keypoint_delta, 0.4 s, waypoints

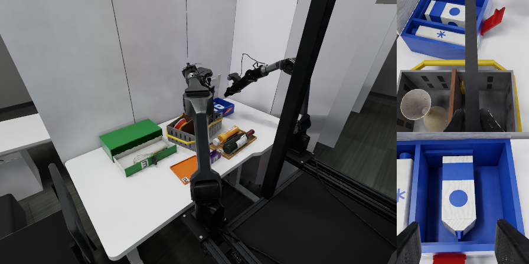R 197 495 1218, -47 71 53, 76 2 65, 49. L 36 411 1001, 31 71 63, 86 8 -51, 8. Camera 662, 0 54 84, 100 0 0

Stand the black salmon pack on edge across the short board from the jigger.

R500500500496500497503500502 L486571507504499496517504488
